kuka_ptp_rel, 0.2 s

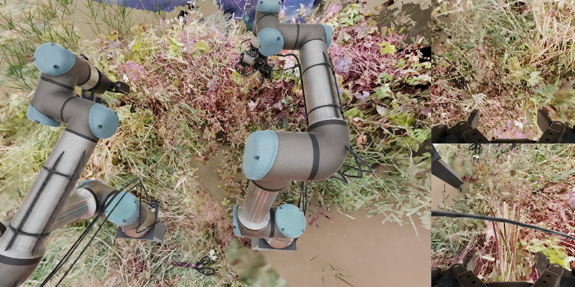R joints 92 -81 74 -83 -90 35, 550 -160 1039, 0 0 -100, 55 84 0, 88. L joints 71 -127 111 -102 -82 -16, 370 365 1103, 48 -2 -87, 1 100 -1, 88. Camera -191 -38 1736, 50 2 -86, 7 -100 1

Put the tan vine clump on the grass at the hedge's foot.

R: PTP_REL {A1 0.02, A2 -0.07, A3 -0.05, A4 -0.01, A5 -0.04, A6 0.02}
R: GRIP(47.6)
